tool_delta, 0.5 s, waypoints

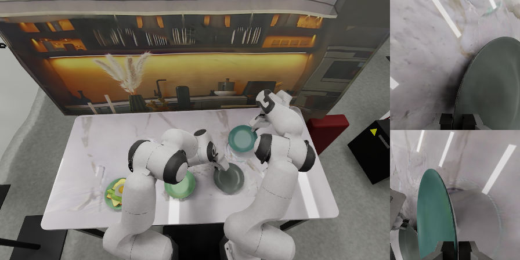R 336 1111 720, -53 79 -33, 67 62 42, 4. L 106 1190 511, 36 88 -32, 65 -48 -59, 9. Camera 1219, -2 84 55, 100 2 0

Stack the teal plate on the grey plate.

R500500499500500500496 L500497503501499500494
